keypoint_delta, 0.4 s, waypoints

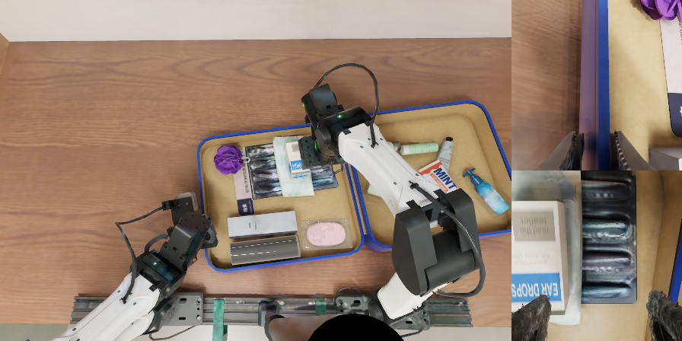R 140 806 326, 1 98 18, 99 -3 15, 61. L -142 870 189, 16 75 64, 94 -31 12, 15. Camera 914, -2 94 34, 100 2 0

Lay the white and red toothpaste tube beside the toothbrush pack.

R669487462491499484484502513 L500500500493502499507498501
